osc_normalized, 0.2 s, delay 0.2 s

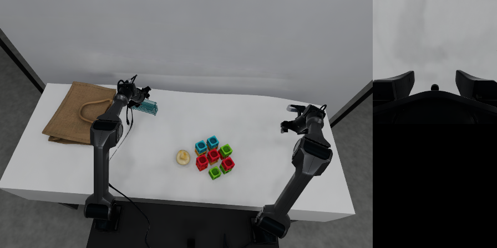R 442 -483 133, 17 -1 -99, 5 100 0, 69. L 579 265 113, 42 -10 -90, -63 69 -37, 40. Camera -121 2 1101, 50 2 -86, 7 -100 2

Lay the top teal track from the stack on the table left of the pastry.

[0.000, 0.000, 0.000, 0.000, 0.000, 0.000, -0.40, 0.046, 0.126, 0.004, -0.081, -0.022, 0.071, 0.52]
